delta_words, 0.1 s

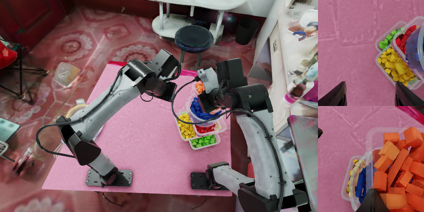R 150 549 378, -24 80 55, 88 -6 47, 0. L 18 582 426, 29 87 40, 89 -10 -44, 51. Camera 860, -2 85 53, 100 2 0

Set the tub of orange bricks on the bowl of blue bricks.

R left 2 up 7 near 5 tipaway 2 cw 3 L left 12 up 2 away 6 tipaway 1 ccw 1 tipleft 1 open 1
